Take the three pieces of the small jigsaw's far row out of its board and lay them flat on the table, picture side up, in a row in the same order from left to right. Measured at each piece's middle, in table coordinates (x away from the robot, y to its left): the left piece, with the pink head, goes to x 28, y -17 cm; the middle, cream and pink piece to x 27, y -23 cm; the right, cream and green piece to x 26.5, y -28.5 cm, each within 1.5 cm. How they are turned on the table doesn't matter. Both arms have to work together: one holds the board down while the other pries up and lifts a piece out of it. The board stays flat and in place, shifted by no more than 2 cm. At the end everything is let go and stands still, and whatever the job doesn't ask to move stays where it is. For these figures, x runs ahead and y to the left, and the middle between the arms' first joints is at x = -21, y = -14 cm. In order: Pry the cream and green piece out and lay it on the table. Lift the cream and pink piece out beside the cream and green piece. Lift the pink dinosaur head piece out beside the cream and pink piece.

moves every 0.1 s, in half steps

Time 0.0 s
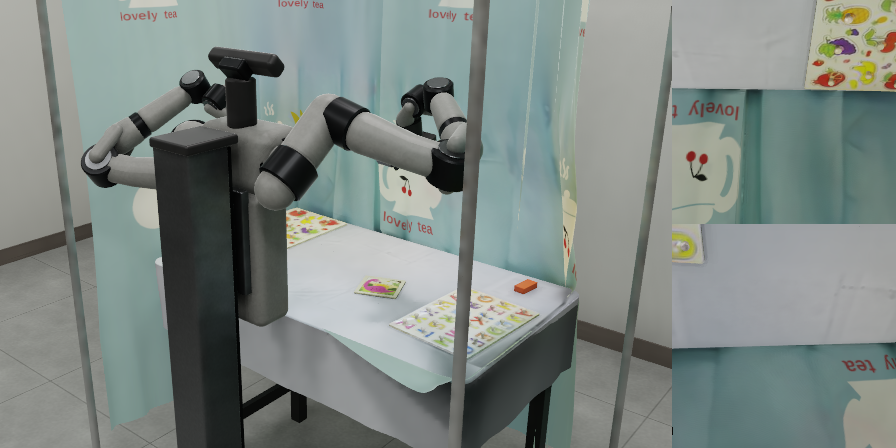C519 R545625689514595528422493563089e552592592 L453626730536582544423500564090e366619686

R493518502496496500500 L513514494491496496494
R486538503493492502500 L525526490484492492493
R480560503490488503500e502508518 L534538483478492492489
R482570504489490500500e500506517 L533538485479492492493
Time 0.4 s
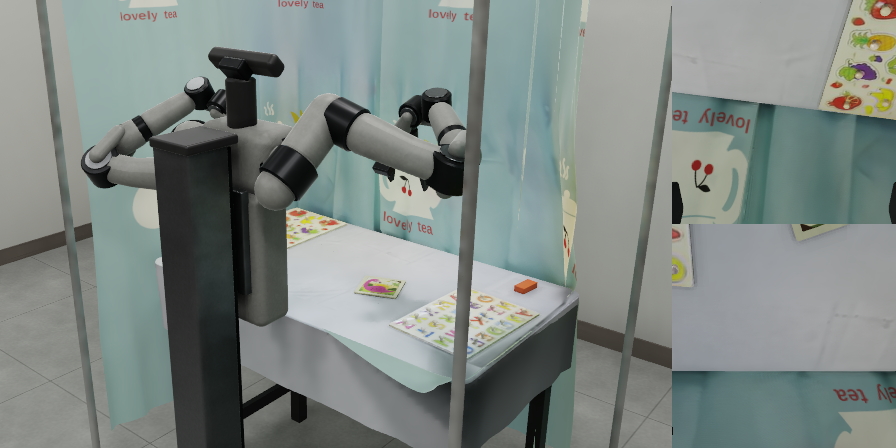C519 R542632689511596524420494560089e553594594 L457630728539584537420510560080e366619686

R483558506492490499500 L529532490483492494500
R482548513496488500500 L530532488481492493493
R480562507491488501500e500514523 L533534487480492490493e505512508
R480570503489490502500e498506523 L531534486480492490500e504510508
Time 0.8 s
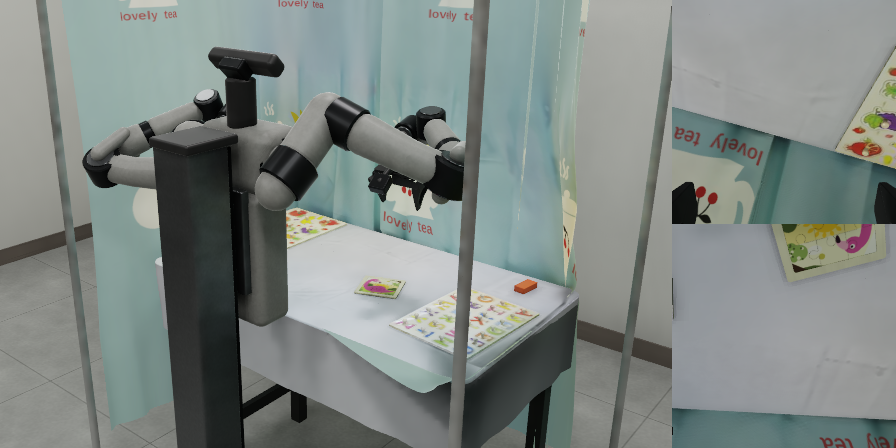C519 R537648690506598516416497554089e553599599 L464639723542587525418524552069e366620688

R481562506491488501500 L532524489483492489494
R486552514496488499500 L531526492480490490494
R482560508493488502500 L528534487478492492500
R478572500488488504500e497516531 L530536488478490492493
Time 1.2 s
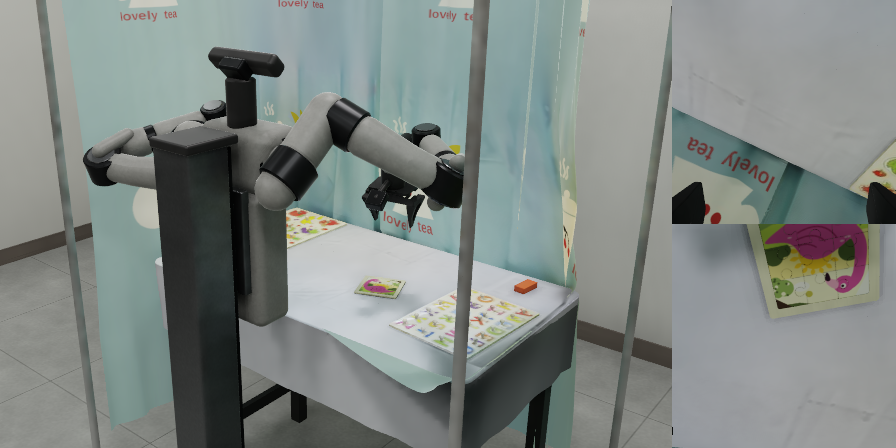C519 R533659692504599512412498547089e552604604 L471644721547587515417538542061e366619689

R482572502489488502500e496510533 L532536489478490492493
R485560505492488499500 L528534487478492492500
R489552513494488500500 L533540485476490489493
R485564507490486503500 L542546484473488488493
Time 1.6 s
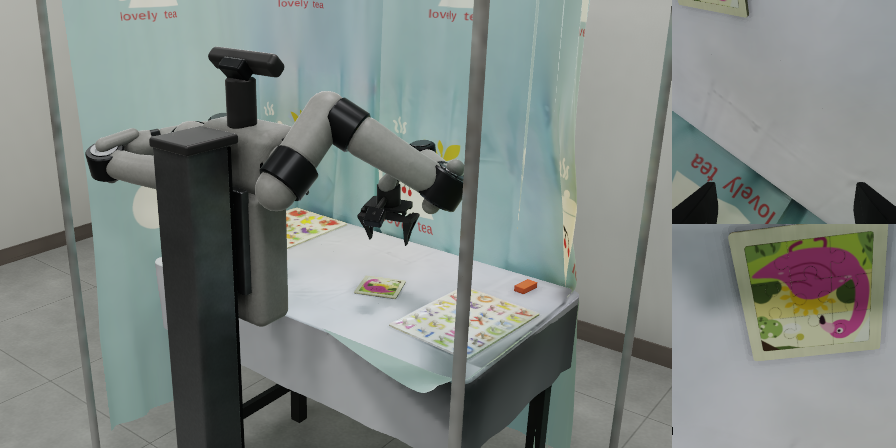C519 R531671693502600506409499541089e551608610 L478651718554584503419551528050e367617692

R485562499488486504500e492516538 L544554478472490489489
R488546498489486502500e494502534 L544550478474490490494
R499516504496490499500 L546548481480490490490
R505496510 L546550481486492493493
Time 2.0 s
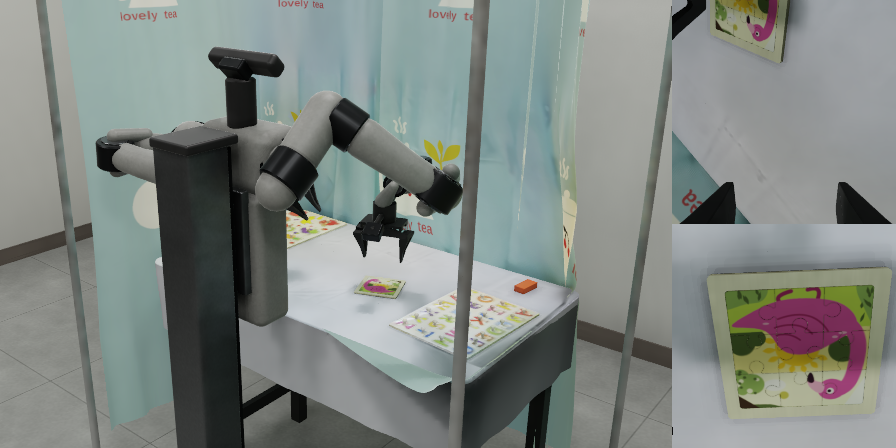C519 R528680692499600499406499535089e550611615 L487661713560579491421561512037e371614699

R503496503 L545552483493498497489
R504496501 L525532490499500502493
R504496501e503482503 L508512496
R504496501e503482503
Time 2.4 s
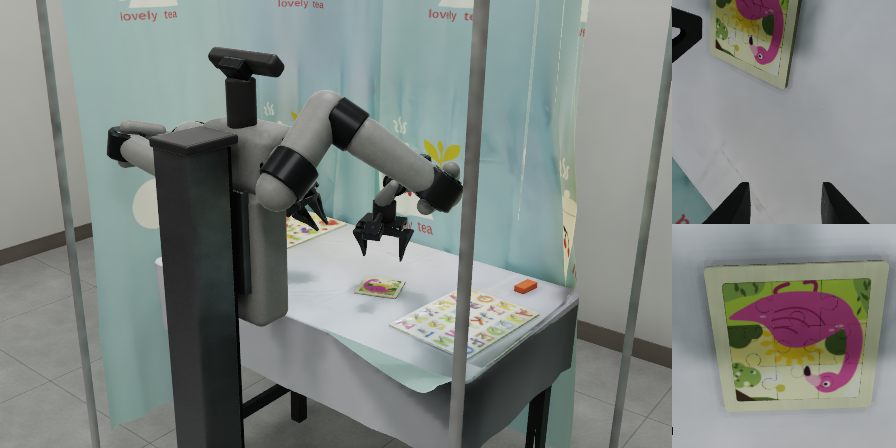C519 R528679693499600500406499533089e550610616 L492666711560579489421561511027e375611705

R506496502 L500500504
R504500500 L500500506
R503502499 L500500506
L499500504
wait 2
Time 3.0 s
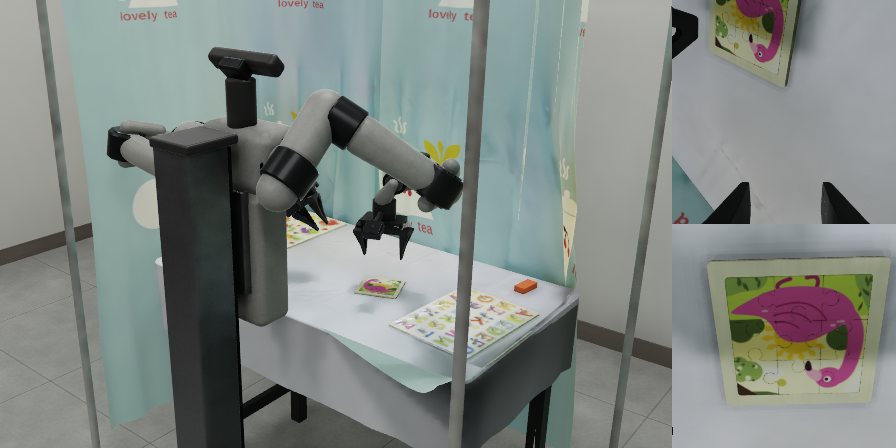C519 R528679693500600500406500533089e550609616 L492666711560579489421561510027e375611705

hold
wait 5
L499502502e498502499
L497506507e498502499
L492510516502496501500e496502499
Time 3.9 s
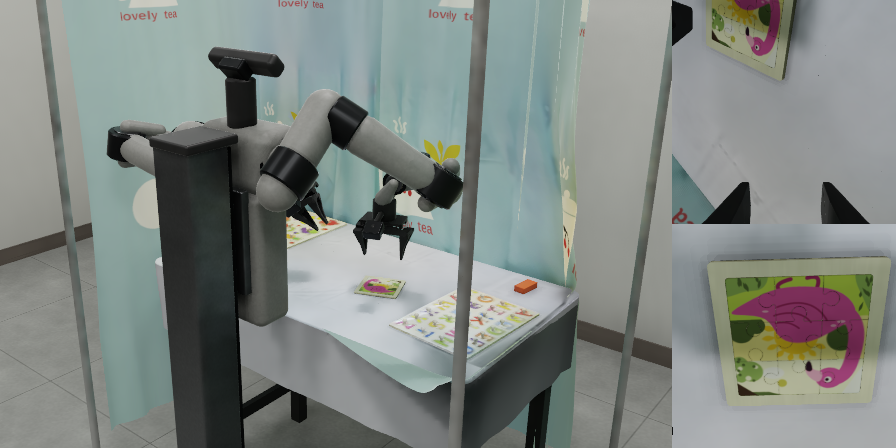C519 R528679693500600500406500533089e550609616 L491667713560580491421560510027e375611705

L489516524501494503500e494504498
L487516529501490503500e494504498
L485520535502490505500e494504498
L483522539503488503500e494508498
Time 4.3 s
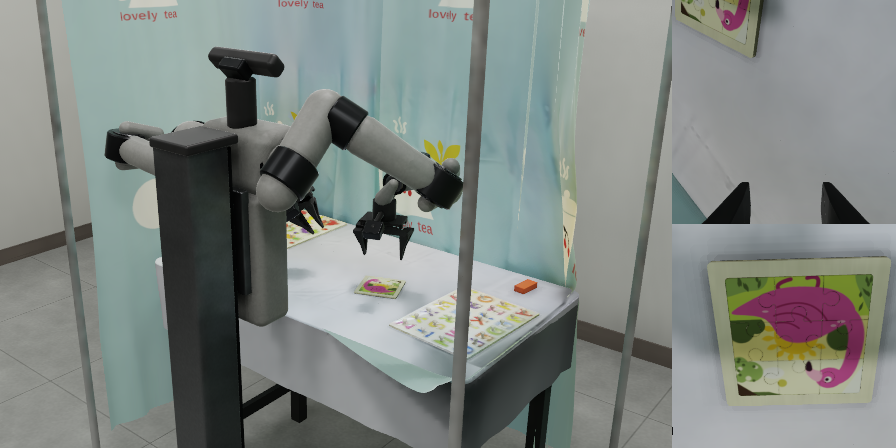C519 R528679693500600500406500533089e550609616 L488671718558581495419558507027e374612704

L483526540502488505500e494510498
L481530540500486504500e494512498
L484528537502486505500e495516496
L486530527501488503500e495522496
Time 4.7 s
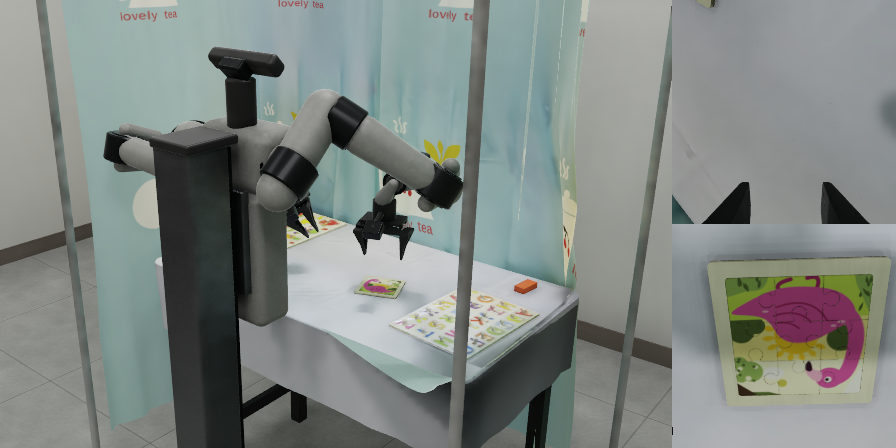C519 R528679693500600500406500533089e550609616 L485677726556583501417556500027e374613704

L490532520501490503500e496528494
L496536505497492503500e497536497
L504532495497494503500e500542496
L510526491e498554489
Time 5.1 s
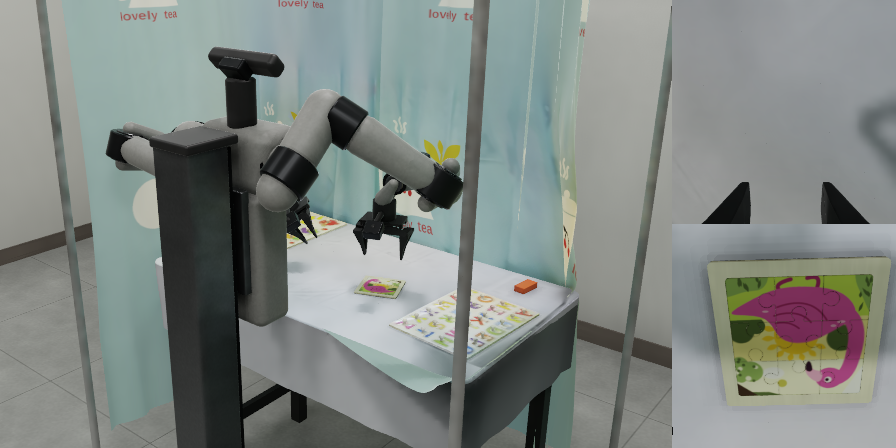C519 R528679693500600500406500533089e550609616 L484682728554584504416554495027e375612706

L518524481498500499500e498568482
L524520471497502497500e497582475
L530516460e496596466
L536512449494506498500e493612457
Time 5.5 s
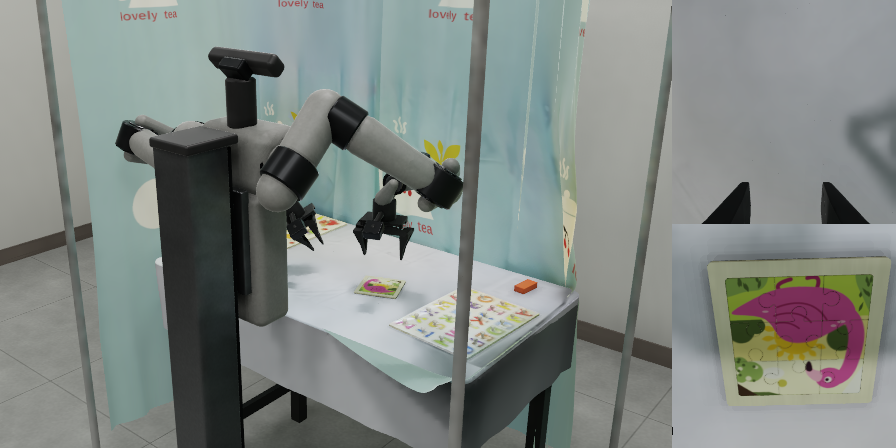C519 R528679693500600500406500533089e550609616 L489685724556583504417556495027e381608712

L539508442495510496500e489628445
L540502440497510497500e478646432
L542498434499512497500e468664420
L542492434500514496500e458678407
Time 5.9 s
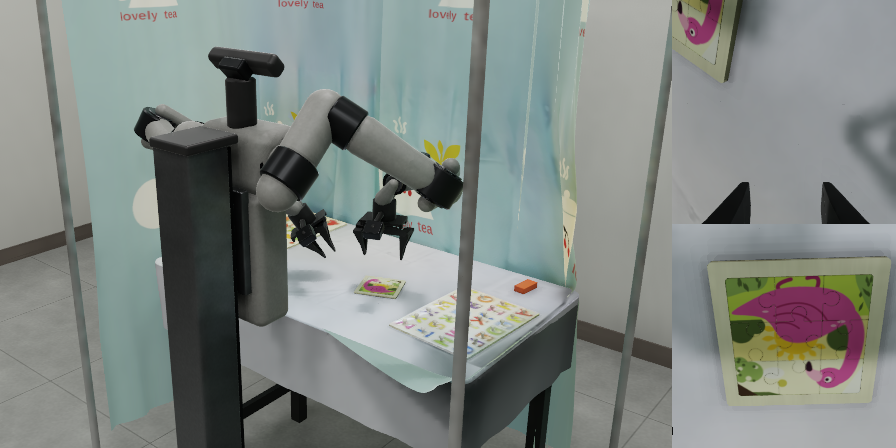C519 R528679693500600500406500533089e550609616 L497686713558582499418558500027e391603719

L537490437500514496500e442694397
L531488439500512496500e427708387
L530488443500512496500e416720381
L523490449501510496500e402728374
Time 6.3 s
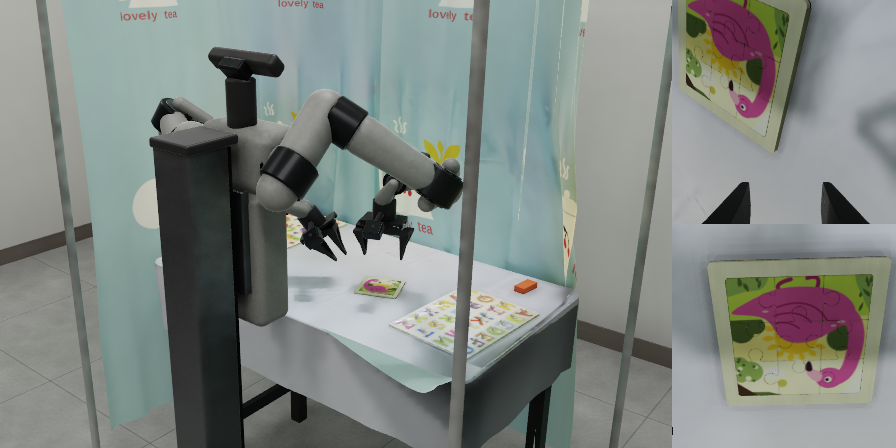C519 R528679693500600500406500533089e550609616 L504683703559580493420560507027e400599723

L517490455503506497500e389738369
L509492465503504497500e375744366
L503494475e362748361
L497496484e354752360
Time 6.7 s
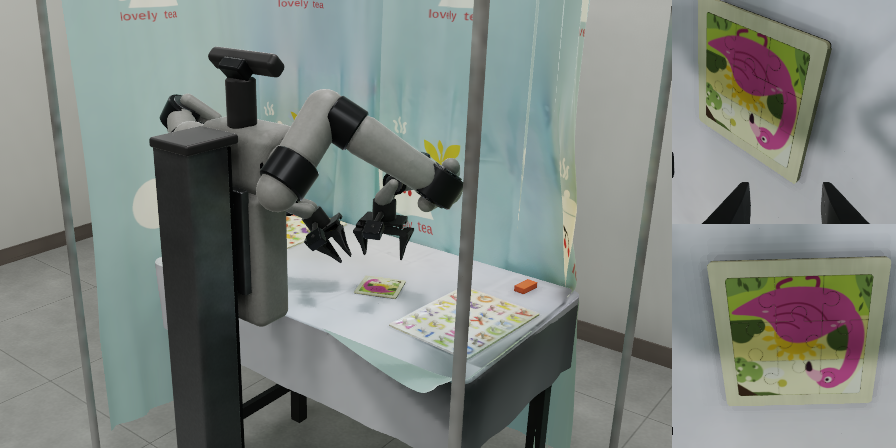C519 R528679693500600500406500533089e550609616 L506683699559580490421560510027e405597724

L499494487e352752359
L497494486e352752359
L498496489e352752359
L497496490503496497500e352752359
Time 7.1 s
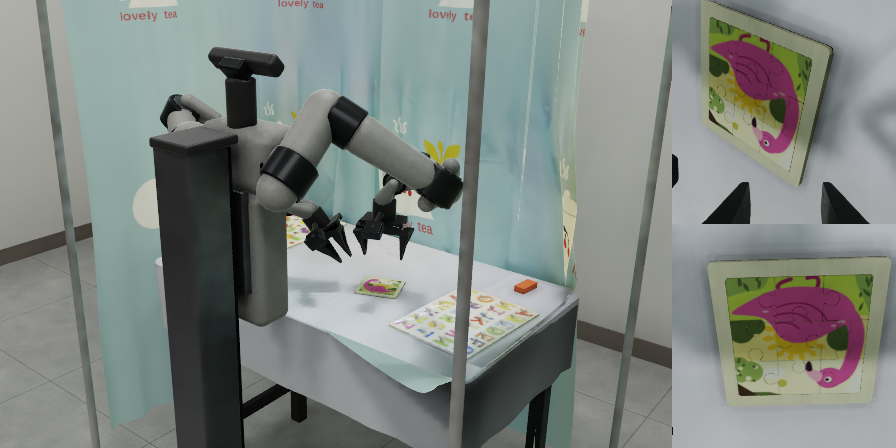C519 R528679693500600500406500533089e550609616 L506682698560580490421560510027e405597724

L496496492503496497500e352752359
L496496492505496498500e352752359
L496496492505496498500e352752359
L496496492505496498500e352752359
L496496492505496498500e352752359
L496496494505496498500e352752359
L496496494505496498500e352752359
L498496495505496498500e352752359
L496496494505496498500e352752359
L496496494505496498500e352752359
L496496494505496498500e352752359
L496496494505496498500e352752359
L496496494505496498500e352752359
L496496494505496498500e352752359
L498496495505496498500e352752359
L496496494505496498500e352752359
L496496494505496498500e352752359
L496496494505496498500e352752359
L498496495505496498500e352752359
L496496494505496498500e352752359
L498496495505496498500e352752359
L499500504500500500500e498500499
L494504517502498501500e494498500
L485506535505494504500e486494497
L476508553509492505500e478492496
L470506568511490506500e471490493
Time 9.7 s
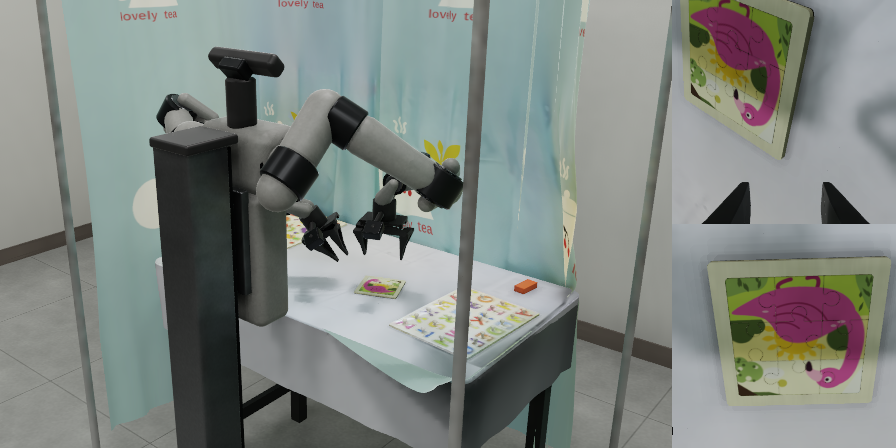C519 R528679693500600500406500533089e550609616 L504683703559580493420559509027e403597724

L460510579510486508500e467488492
L454508583510486508500e461488490
L449506584510486508500e454492485
L446504582510484508500e453496482
